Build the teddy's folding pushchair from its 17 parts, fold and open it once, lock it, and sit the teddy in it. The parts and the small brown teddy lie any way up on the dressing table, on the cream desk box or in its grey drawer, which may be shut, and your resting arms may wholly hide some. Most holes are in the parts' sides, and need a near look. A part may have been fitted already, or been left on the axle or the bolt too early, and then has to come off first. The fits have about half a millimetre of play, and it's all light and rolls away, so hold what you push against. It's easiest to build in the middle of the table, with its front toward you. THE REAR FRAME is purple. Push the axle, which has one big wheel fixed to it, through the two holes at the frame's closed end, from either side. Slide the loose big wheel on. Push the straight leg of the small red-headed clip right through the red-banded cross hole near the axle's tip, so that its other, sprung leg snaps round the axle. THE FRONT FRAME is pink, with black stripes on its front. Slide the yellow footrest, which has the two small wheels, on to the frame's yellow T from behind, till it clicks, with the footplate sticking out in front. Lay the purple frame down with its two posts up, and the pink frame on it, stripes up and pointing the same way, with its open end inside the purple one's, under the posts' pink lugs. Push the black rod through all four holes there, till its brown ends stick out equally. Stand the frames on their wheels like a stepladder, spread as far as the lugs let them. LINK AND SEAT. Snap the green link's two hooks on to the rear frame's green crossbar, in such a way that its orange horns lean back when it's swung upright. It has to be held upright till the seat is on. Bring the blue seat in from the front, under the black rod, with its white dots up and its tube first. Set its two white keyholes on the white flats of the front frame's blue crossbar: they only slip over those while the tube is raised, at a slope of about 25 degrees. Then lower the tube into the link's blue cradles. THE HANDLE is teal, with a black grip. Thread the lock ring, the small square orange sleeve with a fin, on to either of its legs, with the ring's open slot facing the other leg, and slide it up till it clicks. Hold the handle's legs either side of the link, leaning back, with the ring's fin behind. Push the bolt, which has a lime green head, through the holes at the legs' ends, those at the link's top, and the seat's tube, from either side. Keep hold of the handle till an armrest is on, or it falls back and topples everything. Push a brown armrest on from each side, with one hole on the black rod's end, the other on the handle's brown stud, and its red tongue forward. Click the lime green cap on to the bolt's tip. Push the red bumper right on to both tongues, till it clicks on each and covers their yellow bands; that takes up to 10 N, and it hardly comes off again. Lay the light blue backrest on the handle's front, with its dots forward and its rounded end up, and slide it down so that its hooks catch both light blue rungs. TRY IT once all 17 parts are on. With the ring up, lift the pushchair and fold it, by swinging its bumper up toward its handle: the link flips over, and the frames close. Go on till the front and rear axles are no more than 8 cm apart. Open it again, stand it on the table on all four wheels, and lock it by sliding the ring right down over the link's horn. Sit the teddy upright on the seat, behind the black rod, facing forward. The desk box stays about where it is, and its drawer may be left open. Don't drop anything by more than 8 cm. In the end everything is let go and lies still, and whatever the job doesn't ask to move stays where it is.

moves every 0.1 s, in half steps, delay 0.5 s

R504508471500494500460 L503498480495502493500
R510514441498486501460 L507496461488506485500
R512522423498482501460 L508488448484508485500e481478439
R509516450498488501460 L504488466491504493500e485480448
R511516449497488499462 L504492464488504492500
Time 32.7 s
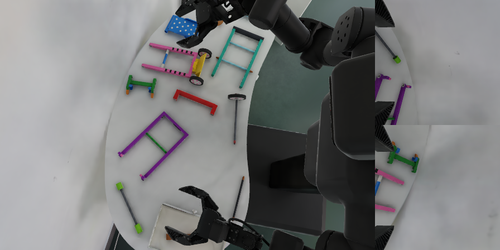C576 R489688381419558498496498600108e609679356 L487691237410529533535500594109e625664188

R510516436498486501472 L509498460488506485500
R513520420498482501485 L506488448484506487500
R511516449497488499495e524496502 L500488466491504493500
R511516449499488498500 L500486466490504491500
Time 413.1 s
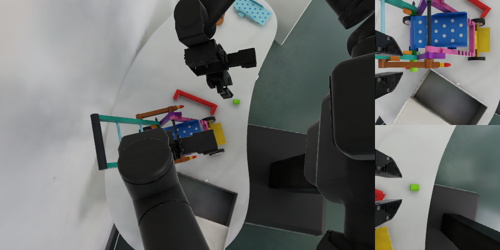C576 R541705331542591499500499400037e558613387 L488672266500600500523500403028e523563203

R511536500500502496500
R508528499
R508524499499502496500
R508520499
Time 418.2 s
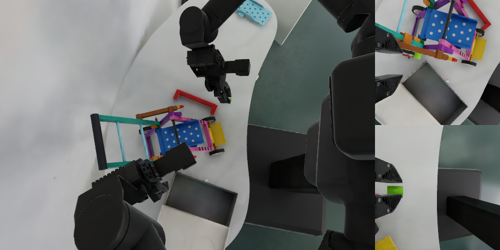C576 R541723330541589479477488404020e563625388 L485668255516598509550500413036e524567191

R442480488486526509490 L492492479507474485500
R454486498492522507490 L489494483505480490500
R456486497490522508490 L492498484505478490500
R443482490487526511490 L494496485507472485500
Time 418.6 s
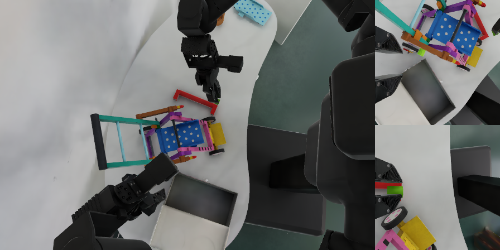C576 R530719328530589467463479410020e566624390 L483666250523596517564498423036e525570185

R457486495490520508490 L492498486505480490500
R459484492490520508490 L494500489505480490500
R444480489486526509490 L494498489507472485500
R459484492490518508490 L493500488505480490500
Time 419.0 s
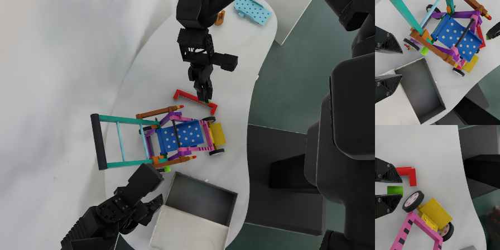C576 R520716326519588456451470418020e568624392 L482665246528593524574495433036e525572182

R459486494492520507490 L495502493505480490500
R443482490486528509490 L499502496507472485500
R459486492490520508490 L497504493504480488500e502518482
R459486494492518507490 L497510497504480488500e501520485
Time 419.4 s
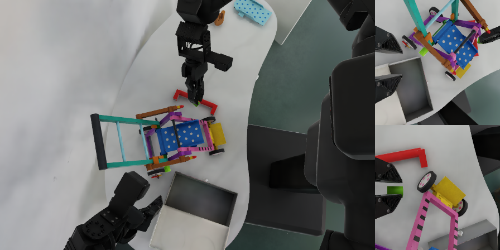C576 R510712323505585447441460430020e571624393 L482664245532589533584490446036e526574179

R444480489486526509490e514516503 L497512503508472486500
R459484494490520508490e511514502 L497510499505480490500
R463488493489520506490 L503516503506482487500
R443480490486526509490 L502522510507474485500
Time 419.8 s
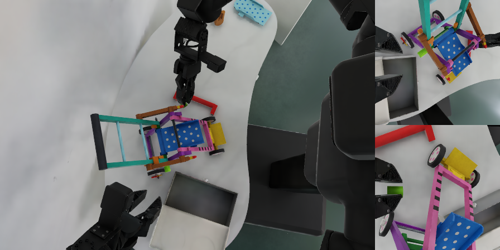C576 R499708321491580441433451444020e573624394 L481664243534584542590483460036e527576176

R459486492490518508490 L500520504505480490500
R461486487490518508490 L505526509504480488500
R444480483487526511490 L506534517507472485500
R462484484492518507490 L508528510504482488500
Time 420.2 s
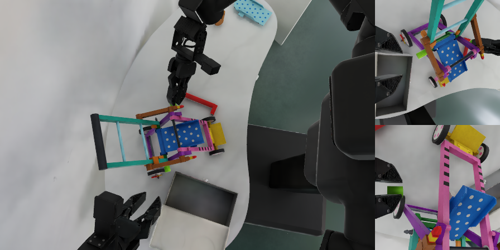C576 R490705319477575437429443458020e574626394 L481666243534579550593477473036e527579173

R491494469496508501490 L510538515506480487500
R498496456496506501490 L507552529508472482500
R503496463 L516564530507470480500
R503500486 L512556527505476485500
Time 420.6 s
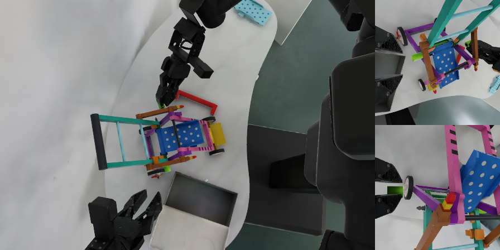C576 R479701318462567437428435475020e575627394 L481671246532574559594469488036e527582172

L513544523504482488500
L508526514503490492500
L507520512503490492500
L503522514502488495500
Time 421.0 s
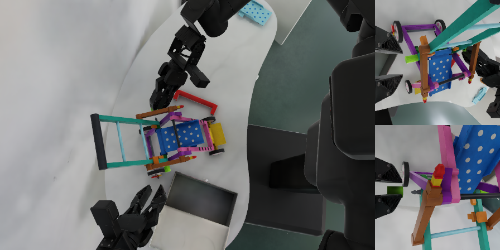C576 R476699312456564438428433482020e574628393 L482680250528568568591459503036e525587170

L504524511502490495500
L504518511502494495500
L502514510502494495500
L499512509501494497500
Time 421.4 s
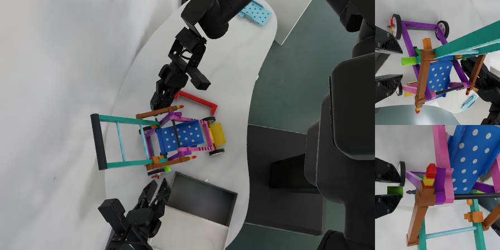C576 R476699311456564437428433483020e574628393 L484688255524563574587452513036e523593170

L500512506501494497500
L501512508503494497500
L500510506501494497500
L501506502
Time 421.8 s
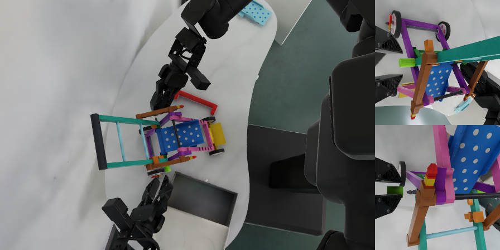C576 R476699311455564437428433483020e574628393 L485692256523562576584449517036e523595171

hold
hold
hold
hold
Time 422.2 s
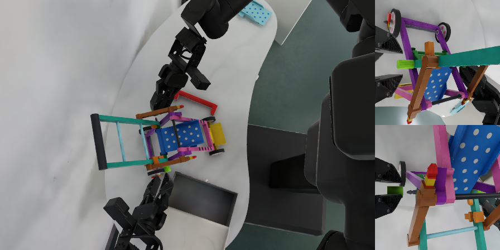C576 R476699311455564437428433483020e574628393 L485694258521560577582447520036e522597171

L501508515501500497500
L505514524502500495500
L507518523502500495500
L504514518
L503510514501500497500
L500508513
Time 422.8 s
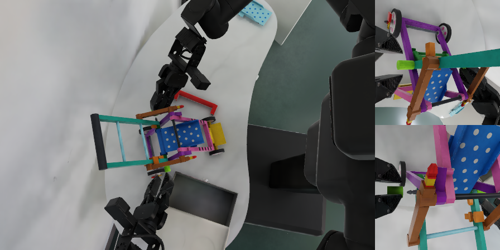C576 R476699311455564437428433483020e574628393 L486695258520560577582446520036e522597171

L500510511
L502510512
L502508510
L501506508
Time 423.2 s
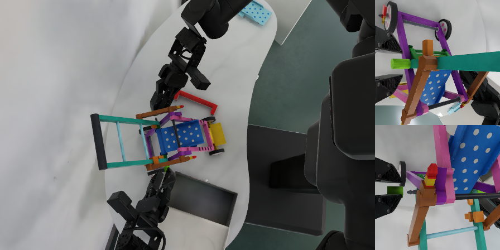C576 R476699311455564437428433483020e574628393 L487697263522558578580443520036e519599174

L501504508
L500502504500500500464
L499500503500500500464
L498500501500500500474
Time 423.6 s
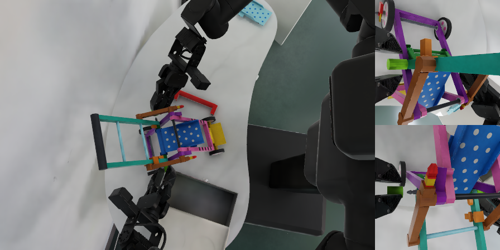C576 R476699311455564437428433483020e574628393 L487699265522558578580443520036e518600175

L498500501500500500483
L498500501500500500483
L500500500500500500483
hold
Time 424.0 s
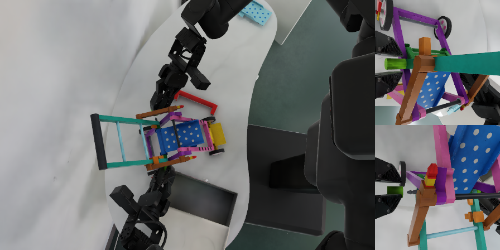C576 R476699311455564437428433483020e574629393 L488700266523558578580443520022e518601176

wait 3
R500500496501500497490
R499500492502500493490
R499498492
R498494494
R500498494
R504498488
R506496481
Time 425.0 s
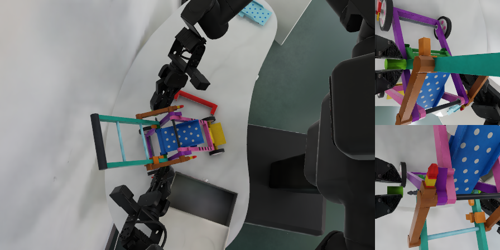C576 R476700311456565438427434483020e574629393 L488700266523558578580443520018e518601176

R505498479
R505498479
R507498480
R508498482
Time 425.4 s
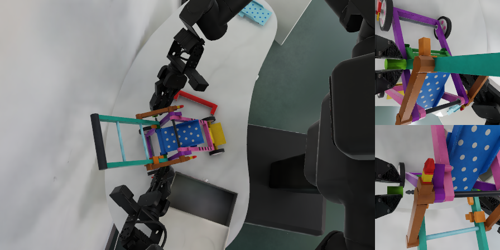C576 R476700310457566438426435483020e573629393 L488700266523558578580443520018e518601176

R509498478
R509500478
R509500479
R510500481
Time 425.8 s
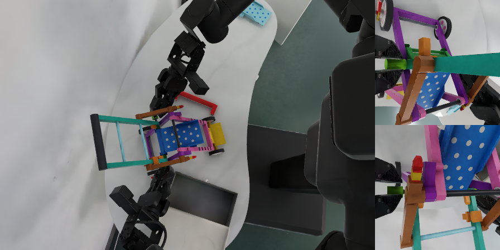C576 R476700308457566439426435483020e572629392 L487700266522558578580443520018e518601176

R509500484
R509500484
R509500484
R509500484
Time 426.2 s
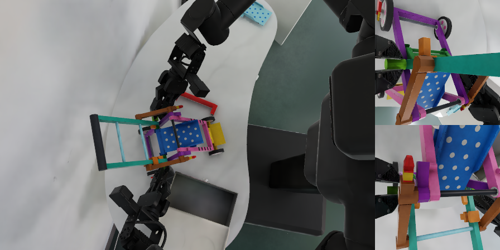C576 R476699306456566439426435483020e572629392 L487700266522558578580443520018e518601176

R509500484
R509500484
R509500484
R509500484
R509500484
R509500484
R509500484
R509500484
R507500489498494501490
R504498494497494503490
R504498499497496503490
R501498502
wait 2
R502500493
